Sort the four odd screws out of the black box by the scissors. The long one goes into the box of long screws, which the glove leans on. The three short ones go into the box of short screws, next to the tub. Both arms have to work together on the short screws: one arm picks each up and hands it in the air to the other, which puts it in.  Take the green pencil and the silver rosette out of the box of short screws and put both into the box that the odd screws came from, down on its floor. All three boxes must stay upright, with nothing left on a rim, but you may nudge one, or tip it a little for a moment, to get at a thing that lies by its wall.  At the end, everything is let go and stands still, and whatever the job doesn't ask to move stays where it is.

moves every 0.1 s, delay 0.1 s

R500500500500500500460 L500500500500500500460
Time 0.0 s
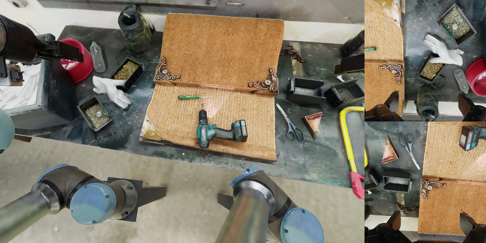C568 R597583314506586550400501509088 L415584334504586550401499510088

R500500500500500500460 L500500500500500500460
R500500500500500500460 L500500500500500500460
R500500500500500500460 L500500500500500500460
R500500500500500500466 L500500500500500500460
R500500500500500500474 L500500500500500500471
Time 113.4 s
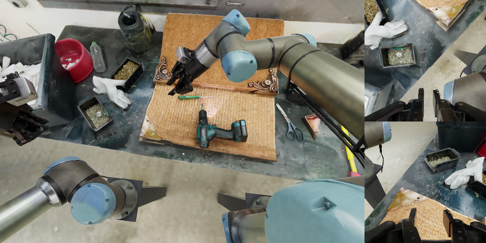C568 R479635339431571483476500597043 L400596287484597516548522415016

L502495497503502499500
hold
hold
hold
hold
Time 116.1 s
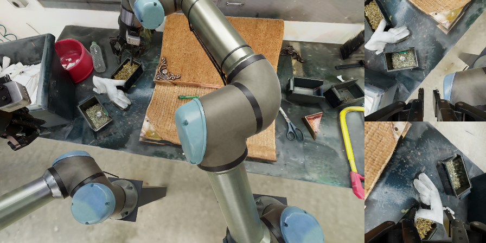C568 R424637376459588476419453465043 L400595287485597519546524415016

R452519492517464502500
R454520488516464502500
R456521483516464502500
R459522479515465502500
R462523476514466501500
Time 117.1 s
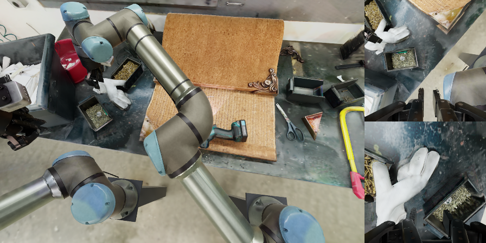C568 R390657358477596483502483401043 L400595287485597519546524415016

R483514470509475501500
R486514472508477501500
R488512474507480501500
R491510476506482501500
R493508479505485500500
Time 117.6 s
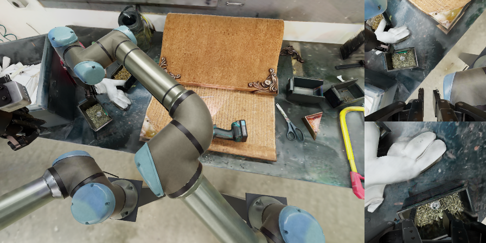C568 R384665346480597488536495407043 L400595287485597519546524415016

R495506483505488500500
R496503487504491500500
R497500492502495500500
R498498496
R499498498
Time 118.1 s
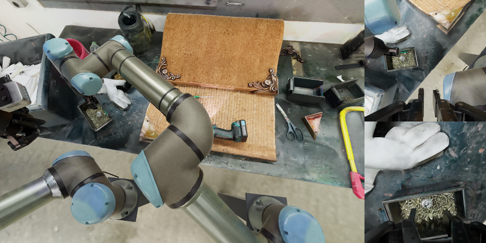C568 R383666341482598490547500412043 L400595287485597519546524415016

R500501498
hold
R499498499
R499498499
hold
hold
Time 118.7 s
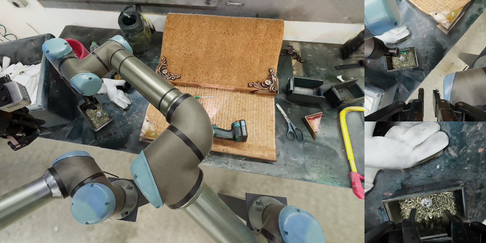C568 R383667340482598490547499412043 L400595287485597519546524415016

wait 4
R495520499
R487557497
R484575495
R490553496
R497519498
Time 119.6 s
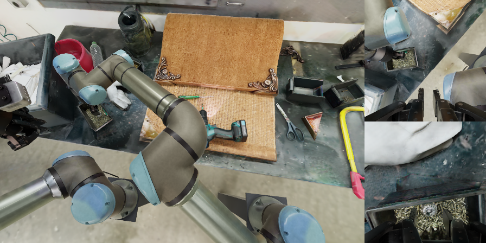C568 R378685339482598490547500412043 L400595287485597519546524415016

R500504500
R501503500
R501503499
R501503499
hold
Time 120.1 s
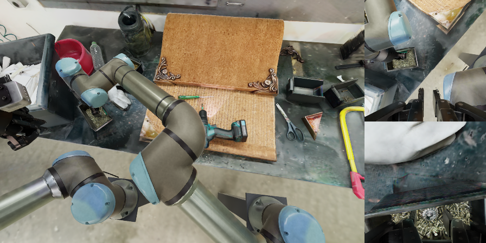C568 R378686339482598490547499412043 L400595287485597519546524415016

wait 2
R499502500
R499503500
R499503500
R500502499
R499503499
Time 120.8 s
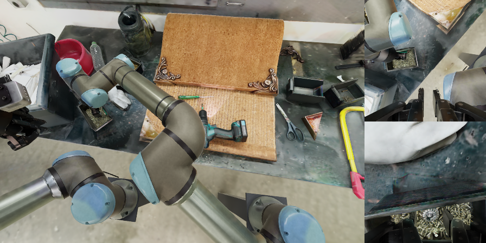C568 R378686339482598490547500412043 L400595287485597519546524415016

R499503499
R499503500
R500502500
R500502500
R500502500
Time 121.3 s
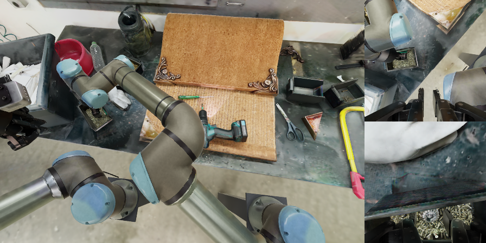C568 R378687339482598490547500412043 L400595287485597519546524415016

R500502499
R500502499
R500502499
hold
R500501500
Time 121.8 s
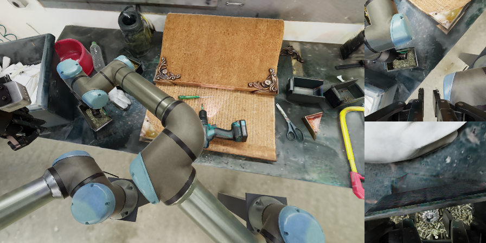C568 R378688339482598490547500412043 L400595287485597519546524415016

R500501500
hold
R500502500
R500502500
R500502500
hold
R500501500
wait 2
R500501500
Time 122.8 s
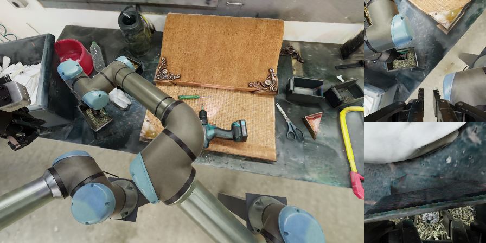C568 R378688339482598490547500412043 L400595287485597519546524415016

hold
R500502500
R500502500
R500502500
hold
R500501500
hold
R500502500
hold
R500502500
R501502500
R501503500
R500500500
hold
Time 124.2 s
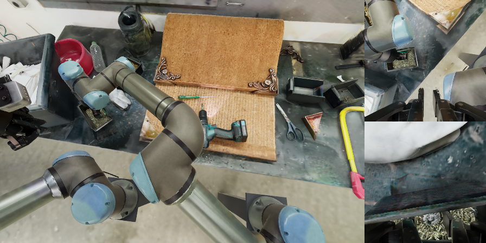C568 R377689339482598490547500412043 L400595287485597519546524415016

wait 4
R500501500
hold
hold
hold
R500502500
hold
R500502500
R500500500
hold
hold
hold
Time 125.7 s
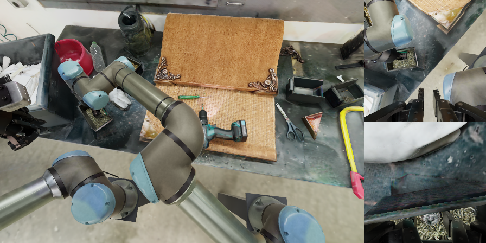C568 R377689339482598490547500412043 L400595287485597519546524415016

R500500500500500500460
R500500500500500500460
R500501500500500500460
R501502499500500500470
R501501499500500500470
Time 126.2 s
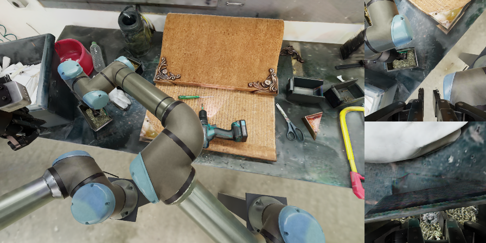C568 R377689339482598490547500412030 L400595287485597519546524415016

R501501499500500500470
hold
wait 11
R503490500
R505479501
R508462504
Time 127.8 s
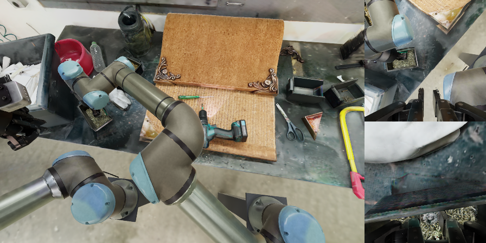C568 R378687339482598490547499412030 L400595287485597519546524415016

R508450508
R509444508
R509444508
R508452506
R506459506
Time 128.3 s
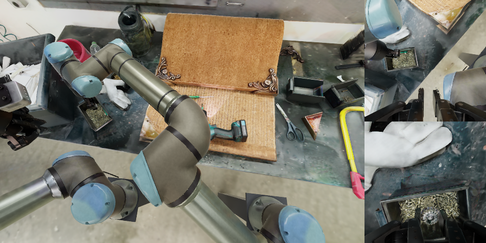C568 R382666341482598490547499412030 L400595287485597519546524415016

R503475504
R501486503
R500495501
R500496501
R500495501
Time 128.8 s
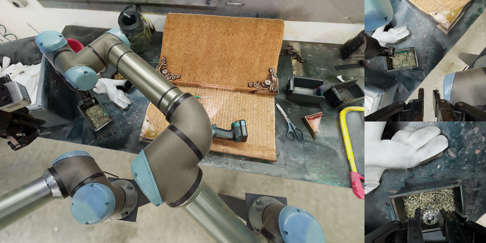C568 R383661342482598490547499412030 L400595287485597519546524415016

R500495501
R500496501
R500498501
hold
hold
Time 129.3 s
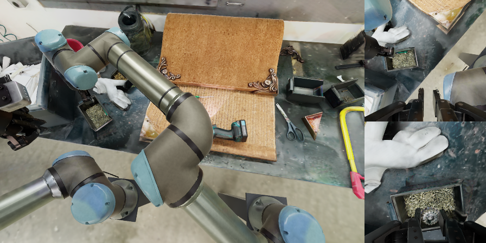C568 R383659342482598490547500412030 L400595287485597519546524415016

hold
hold
R505501506500501499490
R517500522500506499490
R537499546500512499490
R560498569500519500490
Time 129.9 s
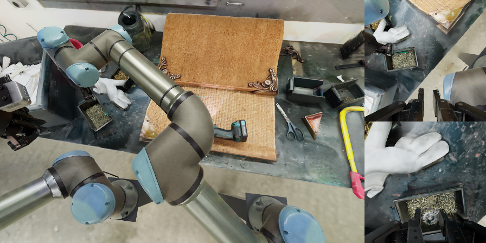C568 R388660349482598491542499409030 L400595287485597519546524415016

R583494588500524500490
R607494599500530499490
R575496566500520499490
R590496566500523499490
R617496574501529499490
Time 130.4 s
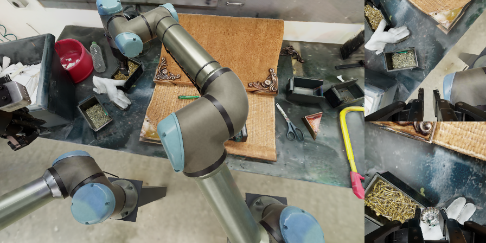C568 R424658383481598497509499400030 L400595287485597519546524415016

R606496565500526499490
R617496557501527500490
R643496554500532500490
R628498546500529500490
R633496534500530499490
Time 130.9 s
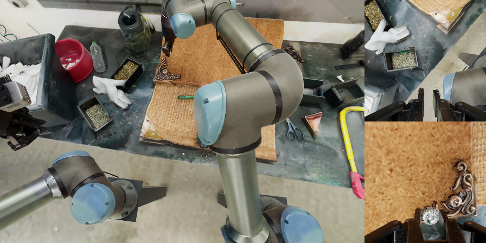C568 R487657413483598507458499409030 L400595287485597519546524415016

R655499523500535499490
R639499519500531499490
R635499503501531500490
R650500489501535500490
R634501488500531500490
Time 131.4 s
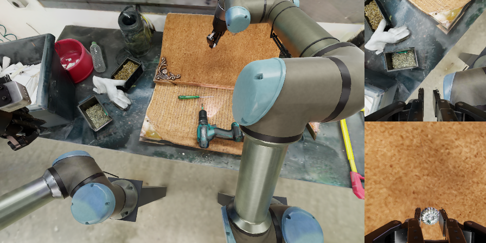C568 R550658417489598514420500440030 L400595287485597519546524415016

R624500475500530500490
R630502461501533500490
R615502463501529500490
R600502457501527499490
R601503446501529499490
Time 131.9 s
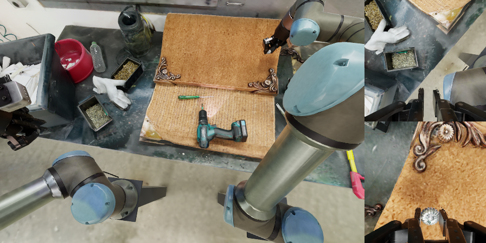C568 R600658404496598519402500479030 L400595287485597519546524415016

R589503451500525500490
R574502450501522500490
R569504446501523500490
R584506429501530500490
R563504441501524500490
